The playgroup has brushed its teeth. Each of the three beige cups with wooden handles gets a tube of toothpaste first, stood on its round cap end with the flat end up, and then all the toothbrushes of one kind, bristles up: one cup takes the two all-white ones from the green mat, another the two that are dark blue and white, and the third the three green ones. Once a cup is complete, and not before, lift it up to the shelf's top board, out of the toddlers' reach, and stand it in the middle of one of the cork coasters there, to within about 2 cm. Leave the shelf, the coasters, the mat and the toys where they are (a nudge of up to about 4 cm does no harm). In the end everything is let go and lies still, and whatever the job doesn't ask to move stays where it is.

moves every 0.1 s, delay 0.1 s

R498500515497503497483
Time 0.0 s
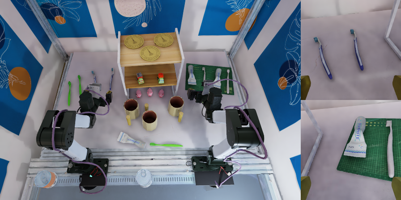C560 R566716394481541589598516513093 L425713391509537592599504488093

R495499529494506494483
R495498530494506494491
R497499532494508493500
R501506528492510492500
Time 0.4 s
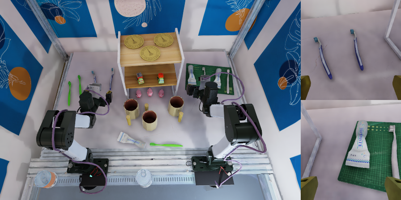C560 R563714402485545588599512510077 L425713391509537592599504488093

R501509529491511492500
R502506519493508494500
R504508514494508495500
R504510512494507496500
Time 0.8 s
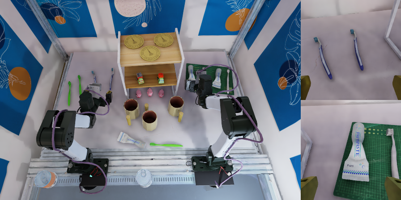C560 R563716409494551586600505504077 L425713391509537592599504488093

R502511514495506497500
R501509513496505497500
R501505511498505498500
R501504510498504498500
